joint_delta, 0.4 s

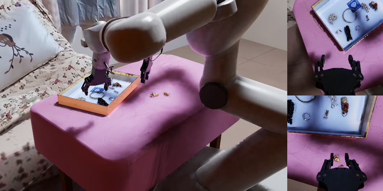R joints 60 32 -93 -104 138 18 -74, 336 -62 74, 14 4 -99, 10 -99 -2, 33. L joints -69 67 93 -114 -88 47 16, 402 212 132, 35 -25 -90, -59 -81 0, 69. Camera -234 1141 704, 38 -79 -47, -90 -43 0

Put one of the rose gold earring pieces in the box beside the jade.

R448542483411548365451499 L500500500500500500500501
